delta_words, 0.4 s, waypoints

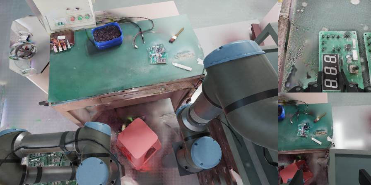R 436 192 351, -9 88 46, 98 1 17, 87. L -401 1344 -15, 12 88 -45, -97 0 -26, 29. Camera 1373, 0 91 42, 100 0 0

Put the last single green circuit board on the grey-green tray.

L right 1 down 1 tipaway 0 open 15
